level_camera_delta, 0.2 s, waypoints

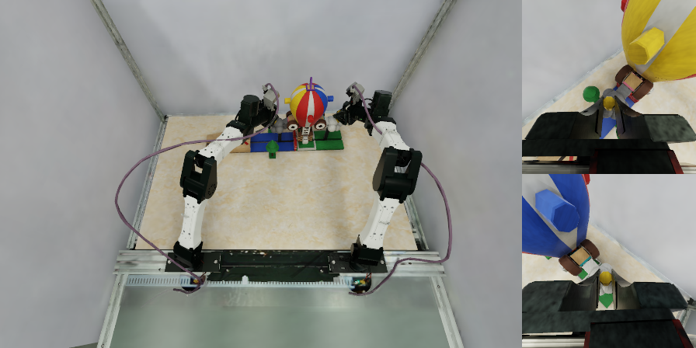R 298 787 733, -64 32 70, 74 -1 68, 20. L 32 787 728, 66 33 68, 72 -1 -69, 20. Camera 972, -3 87 49, 100 4 0

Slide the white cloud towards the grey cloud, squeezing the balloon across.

R473499497500495501493 L488499500503501499493
